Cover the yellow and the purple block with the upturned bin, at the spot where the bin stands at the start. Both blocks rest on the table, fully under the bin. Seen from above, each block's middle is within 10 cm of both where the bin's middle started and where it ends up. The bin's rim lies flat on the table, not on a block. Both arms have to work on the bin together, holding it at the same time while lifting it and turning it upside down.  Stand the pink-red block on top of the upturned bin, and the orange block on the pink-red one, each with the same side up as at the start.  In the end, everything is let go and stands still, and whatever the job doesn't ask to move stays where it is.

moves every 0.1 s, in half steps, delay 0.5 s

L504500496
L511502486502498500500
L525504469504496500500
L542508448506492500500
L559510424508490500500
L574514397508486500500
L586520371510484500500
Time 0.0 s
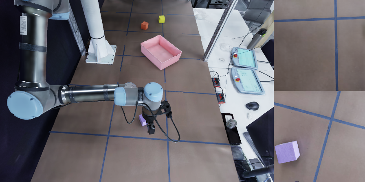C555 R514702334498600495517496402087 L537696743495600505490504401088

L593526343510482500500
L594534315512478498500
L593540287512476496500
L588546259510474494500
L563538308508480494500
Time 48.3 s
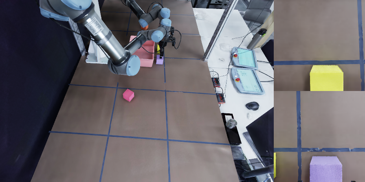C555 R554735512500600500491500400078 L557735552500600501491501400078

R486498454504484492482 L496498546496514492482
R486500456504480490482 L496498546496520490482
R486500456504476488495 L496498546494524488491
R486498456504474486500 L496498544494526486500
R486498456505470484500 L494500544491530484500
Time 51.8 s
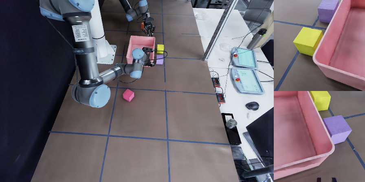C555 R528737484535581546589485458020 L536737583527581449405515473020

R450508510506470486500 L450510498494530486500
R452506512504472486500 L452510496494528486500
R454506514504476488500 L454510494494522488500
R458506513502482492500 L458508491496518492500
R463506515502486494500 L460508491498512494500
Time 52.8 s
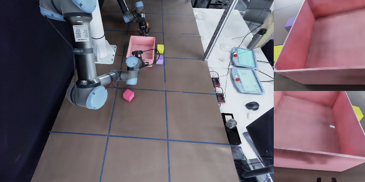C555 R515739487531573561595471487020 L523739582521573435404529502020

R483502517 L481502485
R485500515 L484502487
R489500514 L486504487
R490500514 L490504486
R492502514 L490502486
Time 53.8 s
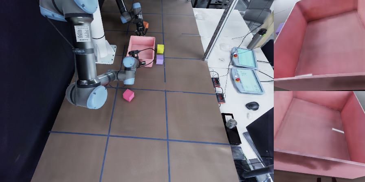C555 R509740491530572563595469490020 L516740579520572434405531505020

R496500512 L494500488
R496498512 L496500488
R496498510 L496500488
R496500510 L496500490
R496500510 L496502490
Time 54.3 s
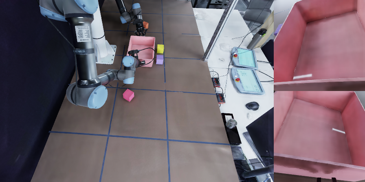C555 R509740492530572563595469490020 L516740578520572434405531505020

R496500510 L494500488
R496500510 L494500488
R496500510 L494500488
R496500510 L494500488
R496498510 L494498490
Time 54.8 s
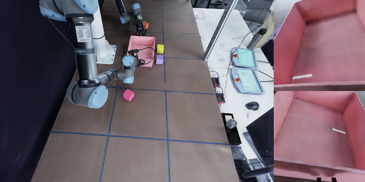C555 R508741494530572563595469490020 L515740577520572434405531505020

R496498510 L496498490
R496496510 L496498490
R496496510 L496496490
R496496510 L496496490
R496496508 L496496490
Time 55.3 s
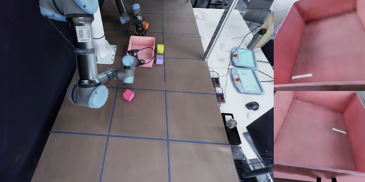C555 R508741494530572562595469490020 L515741576521572434405531504020

R496496508 L496496490
R496496508 L496498490
R496496510 L496496490
R496496510 L496496490
R496496510 L496496490
R496496508 L496496490
R496496508 L496496490
R496482510506498502500 L496484490494504502500
R496470510510498502500 L496472488490504502500
R496458510514496502500 L496460488486506502500
R496448512518494499500 L498450488482506503500
R496442512520494499500 L498446488482506503500
R496440514520492499500 L498444488480506505500
R496440514520492501500 L498444488480506505500
R496440514520492501500 L498444488478506505500
R496440514522492503500 L498444488478506505500
R496440514524492503500 L498442488478508507500
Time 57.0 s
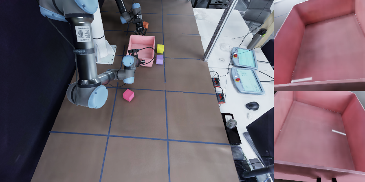C555 R508738494529570565595470490020 L514738576519570431405530505020

R496442512524492503500 L498442488478508507500
R496442512524492503500 L500442488478508507500
R496442512524494503500 L500442488476506507500
R496442512524494505500 L500442488476506507500
R496442512524494505500 L500442488476506509500
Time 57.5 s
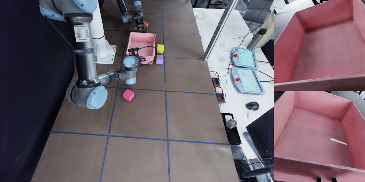C555 R508730494527564572595471490020 L514730576515563424404528505020

R496442512522494505500 L500442488476506509500
R496442512522492505500 L500442488478506509500
R496442512522492505500 L500442488478506509500
R496442512522492505500 L500442488478506509500
R498442512524494505500 L500442488476506509500
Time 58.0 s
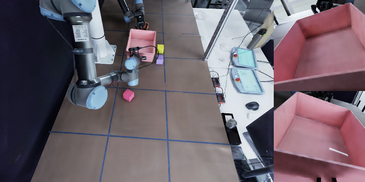C555 R508723495524555580596474489020 L515723576510555417403525505020

R498442512526494507500 L500442486476506511500
R498442512526494507500 L500444486474506511500
R496442512528494507500 L500444488474504511500
R496444512526494507500 L500444488474504511500
R498444512526494509500 L500444488474504511500
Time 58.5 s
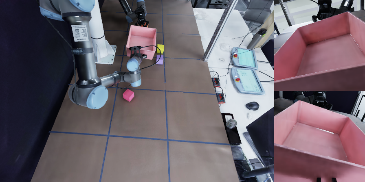C555 R509715495520547586597478489020 L515715575505547412402521505020

R498444512526494509500 L502444488474504513500
R500444512526496509500 L504444488474504513500
R500442512526496509500 L504444488475504515500
R500444512526496509500 L504444488477504515500
R502444512526496511500 L506444488477502515500
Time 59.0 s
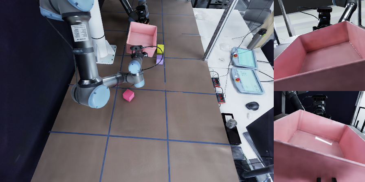C555 R509707495516536592598483489020 L515707575501536407401516505020

R502444510526496511500 L506444486477502515500
R504444510526496513500 L508446486477502515500
R506444510524498513500 L510446486477502517500
R506444510524498513500 L510446486479502517500
R508444510529498515500 L510446486475500521500
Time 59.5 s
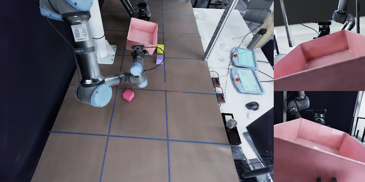C555 R509699495513524596599490489020 L515699575497524403401510505020

R508446510533500519500 L511446486473500523500
R508446512535500521500 L511446486469498525500
R510446510537502523500 L514446488467498527500
R510446510537502523500 L516446487467496529500
R512448510539502525500 L514448488465496531500
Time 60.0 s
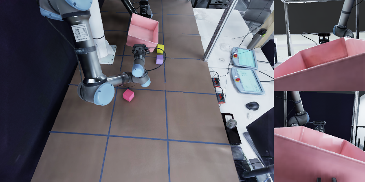C555 R510692496511512599599498489020 L516692575495512401400503505020

R514448508539504525500 L518450489467496531500
R516450507539504525500 L520450489467494531500
R518450505537506525500 L522452489467494531500
R522454505541508529500 L524454491463492535500
R526456505545510532500 L528456491461490539500
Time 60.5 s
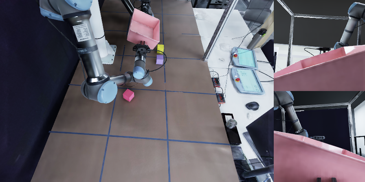C555 R512684496512496599599510489020 L518684574496496400401491505020

R530458505543510534500 L532460489463488541500
R532460505541512535500 L534462489465488539500
R534464505537512533500 L536466489469488539500
R538470505535514537500 L540472489469486543500
R540474505535514541500 L542478489472484547500
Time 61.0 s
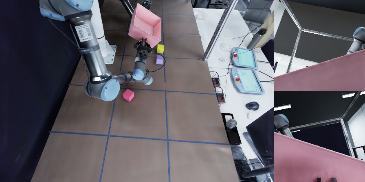C555 R515676495517478596596525489020 L521676574501478403403475504020

R542488505534516547500 L544490488474484553500
R542498505532516553500 L544502488478484557500
R542510505528516557500 L544512486482484561500
R538520507524514561500 L542524487486484565500
R536528507520514563500 L538532487490484566500
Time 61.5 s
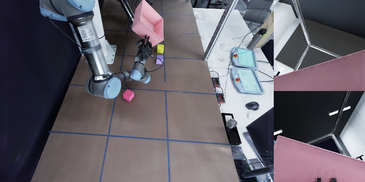C555 R521671495529462588589544489020 L527670574514462409410456504020

R532532507518512563500 L534536487492486566500
R530536507516512563500 L532540487494486566500
R528538507516512563500 L530542487496488566500
R526540507514512566500 L528544487498488566500
R526540507512512566500 L525544485498490566500
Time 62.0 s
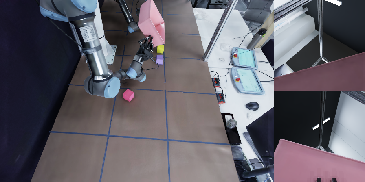C555 R528671494548460578573568491020 L534670574534459415426432503020

R524540507510510562500 L523546485500490562500
R524540507510508556500 L523546485500492558500
R522540509508508550500 L521546485502492552500
R522540509508508552500 L521546485502492554500
R520540509508508556500 L519546485504492558500
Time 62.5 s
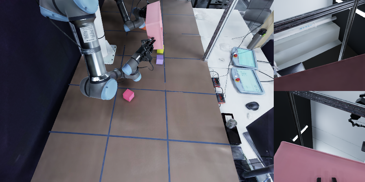C555 R533677493565472571546589493020 L540676574553472420454411501020

R520540509506506556500 L519548485504492556500
R520540509506506554500 L519546485504494554500
R518540509506506550500 L517546483504494550500
R518540509506506548500 L515548483504496548500
R516540511506504548500 L513548484504496548500
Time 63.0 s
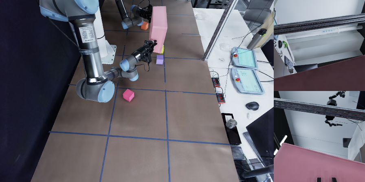C555 R538683493575490566517598495020 L544683573563490423482402499020

R514540511506504546500 L513548484504496546500
R514540511506504546500 L513548484504496546500
R514540511504504546500 L511548484504496546500
R514540511504504546500 L511546484504496546500
R514540511504504546500 L509546484504498546500
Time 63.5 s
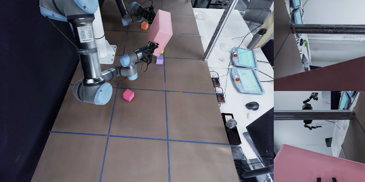C555 R541690493577510562490599497020 L548690573567509426509401496020

R512538512504504546500 L509546484504498548500
R512538512504502546500 L509546484504498546500
R512538512506502546500 L509544484504498546500
R514536511506502546500 L509544484504498546500
R512536512506502546500 L509542484504498546500
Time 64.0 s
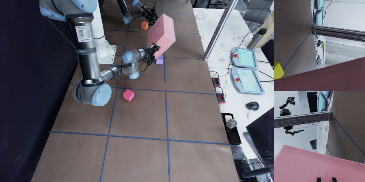C555 R544698492575527560466594499020 L551697573565526429533406495020

R514536511504502550500 L509542484506498552500
R514538511504502556500 L509542484506498558500
R514538511504502556500 L509544484506498558500
R514536511504502554500 L509542484506500556500
R512536512504502550500 L509542484504500552500
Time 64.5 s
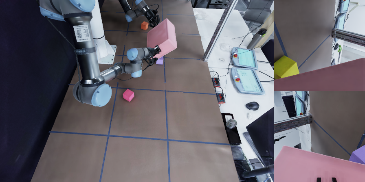C555 R547705492568544559445583501020 L554705573558543431554416493020

R512536514504502554500 L507540484504500554500
R512536514504502556500 L507540484506500558500
R510536514504500550500 L506540486504500550500
R508536514503500542500 L504540486504500544500
R508536514503500534500 L501540484503500534500
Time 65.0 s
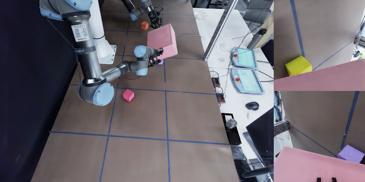C555 R550712492554561558424565503020 L556712573545560434575435491020

R506536512503500528500 L501542484501502528500
R506536512503500524500 L501540484501502524500
R504526512503500518500 L499530484501502518500
R502524514502498512500 L497526484498502512500
R500522514502498506500 L495524484498502508500
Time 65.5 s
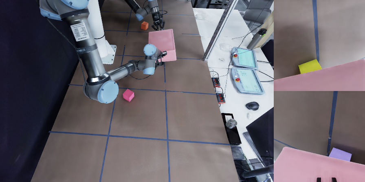C555 R551719492537572558410543505020 L558719573528572437590457491020

R500522514 L496524486
R498520514 L493524484
R496520514 L494524486
R498518514 L493522484
R498516514 L493518484
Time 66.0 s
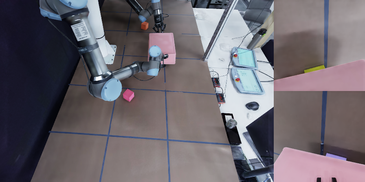C555 R552726491529576558405531505020 L559726573520576438594468491020

R498514514 L493516484
R498512514 L493514484
R498510514 L494512486
R496508514 L494512486
R496508514 L494510486
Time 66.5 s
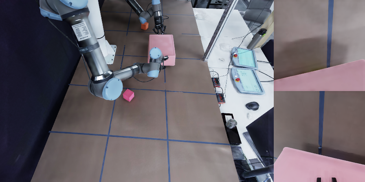C555 R553730491528577558405530505020 L559730573518576438595470491020

R496506514 L493508484
R498504514 L493506484
R498504514 L493506484
R498502514 L493504484
R498502514 L494504486
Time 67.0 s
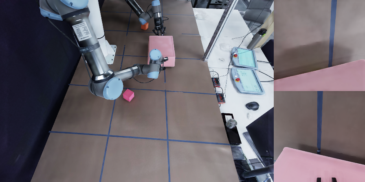C555 R553733491528577558405530505020 L559733573518576438595470491020

R498500514 L494504486
R498500514 L494504486
R498500514 L493504484
R498500514 L493504484
R498500514 L493502484
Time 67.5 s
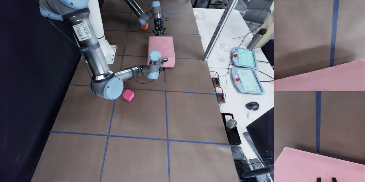C555 R553735491528577558405530505020 L559734573518577438595470491020

R496500514 L493502484
R496500514 L493502484
R496500514 L495502484
R498498514 L496500486
R498496514 L496498486
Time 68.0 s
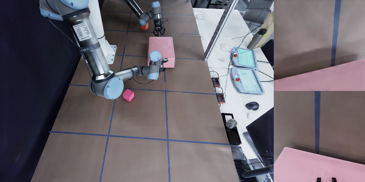C555 R553736491528577558405530505020 L559736573518576438595470491020

R498494514 L494496486
R498494514 L494496486
R498492514 L493496484
R498492514 L493496484
R498492514 L494496486
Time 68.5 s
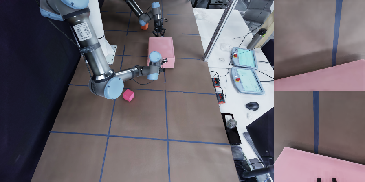C555 R553737491528577558405530505020 L559737573518576438595470491020

R498492514 L494494486
R498492514 L493494484
R498492514 L493494484
R498492514 L493494484
R498492514 L493494484
R498492514 L493494484
R496494506502498500540 L494496494498502500540
R496496496502498500540 L494498502498502500540
R496488488502498500540 L496490512498502500540
R495480478502500500540 L497482520498502500540
R497472474502500500540 L501474524500500500540
R497464476502500500538 L503466524500500498540
R497458480500500500527 L501460520500500500528
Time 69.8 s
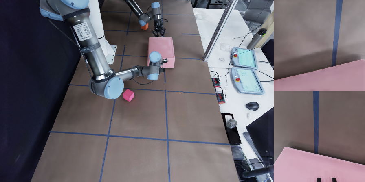C555 R553737491528577558405530505020 L559737573518576438595470491020

R500454486500500500527 L500456514500500500528
R500452490500500500514 L500454508500500500519
R500450494 L500452506500500500506
R500450496 L500450502
R500450498 L500450502
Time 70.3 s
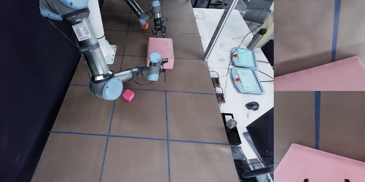C555 R552734489527576559405531505066 L559734575518576437595469490064

R500450498 L500450502
R498458498 L500460502
R498470500 L500472500
R498482500 L500484500
R500490500 L502492500
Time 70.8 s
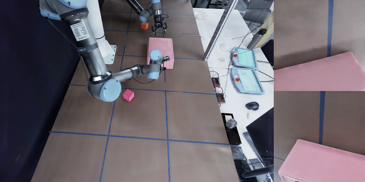C555 R552727487527576559405531505087 L559727576518576437595469490087

R500494500 L502496500
hold
hold
hold
hold
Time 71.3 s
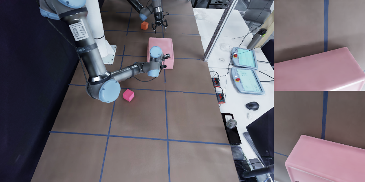C555 R552722487527576559405531505087 L559722577518576437595469490087

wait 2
L496504508502502500500
L489516532510504498500
L476532569524506495500
L458548616538510495500
L438560660552516494500
L415566699562522498500
L394562730570528502500
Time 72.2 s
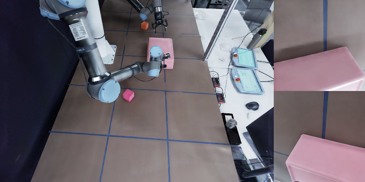C555 R552721487527576559405531505087 L559721577518576438595469490087

L412546685556524502500
L399534698558528506500
L387522702558530510500
L375510715561532514500
L371500711557532518500
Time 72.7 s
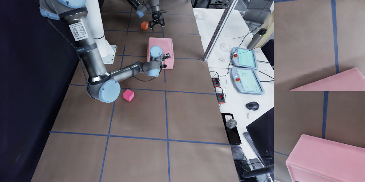C555 R552721487527576559405531505087 L553729595517587453593470478087

L380490686551528518500
L405486641539522517500
L435488592524514511500
L460492553514508508500
L479496529506504504500
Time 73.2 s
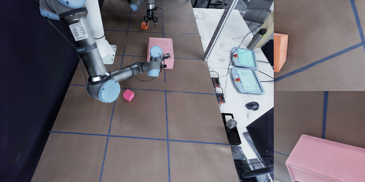C555 R552721487527576559405531505087 L537734626509598481589484456087

L489498514
L494500506
L496500504
hold
hold
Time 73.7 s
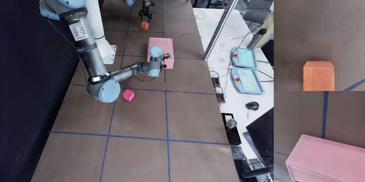C555 R552721487527576559405531505087 L524732646501600499584499446087

hold
R492508490498504502500
R467526461492510510500
R427550415485522523500
R381572362473536535500
R333586312464548545500
R358568341469540539500
R329562312462548543500
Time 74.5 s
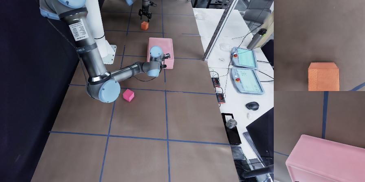C555 R552721487527576559405530505087 L523732647500600500584500445087

R305546291456552546500
R340532330463542535500
R315516308457548538500
R307498303455548538500
R346492343463540529500
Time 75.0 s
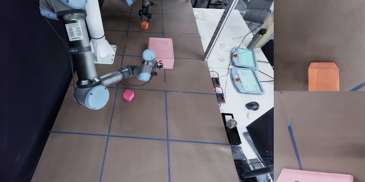C555 R535732467522587544403515519087 L523732647500600500584500445087

R344478343461538527500
R361470361465534523500
R384470386471528519500
R417476419478520513500
R450484450486512508500
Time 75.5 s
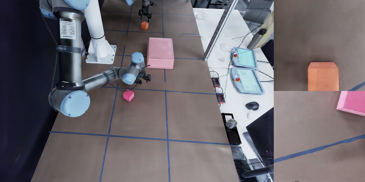C555 R508736439511597520409502541087 L523732647500600500584500445087

R473490473492506504500
R488494486
R494498494
R496498496
hold
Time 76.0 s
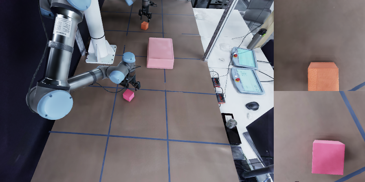C555 R489733420501600502416500555087 L523732647500600500584500445087

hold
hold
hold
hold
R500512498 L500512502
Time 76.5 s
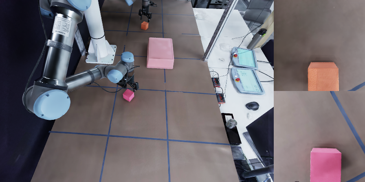C555 R486732418500600500417500556087 L523732647500600500584500445087

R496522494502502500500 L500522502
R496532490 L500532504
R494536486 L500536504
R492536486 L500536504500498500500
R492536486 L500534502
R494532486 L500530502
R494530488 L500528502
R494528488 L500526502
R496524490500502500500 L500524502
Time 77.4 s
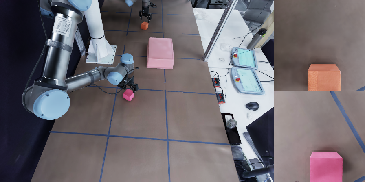C555 R486735417500600500418500557087 L523736648500600500584500445087

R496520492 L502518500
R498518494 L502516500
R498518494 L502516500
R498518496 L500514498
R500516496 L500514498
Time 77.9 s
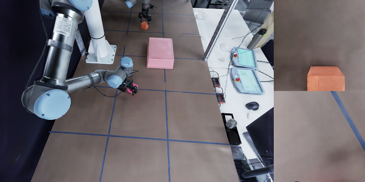C555 R485740415500600500418500557087 L523740648500600500584500446087

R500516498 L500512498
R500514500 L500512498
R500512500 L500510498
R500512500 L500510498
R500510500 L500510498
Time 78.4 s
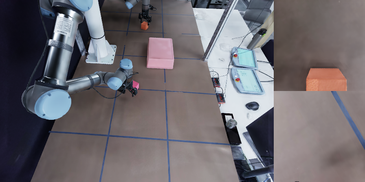C555 R484742414500600500419500558087 L523743649500600500584500446087

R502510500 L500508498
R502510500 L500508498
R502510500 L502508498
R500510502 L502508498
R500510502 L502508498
